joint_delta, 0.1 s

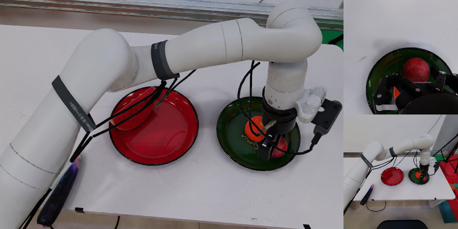R joints -150 -94 -10 -45 -60 -88 -43, 614 -200 32, 0 -21 -98, -100 2 0, 75. Camera 178 -181 801, 41 29 -87, 58 -82 0

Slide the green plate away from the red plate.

R506499503508503490499501
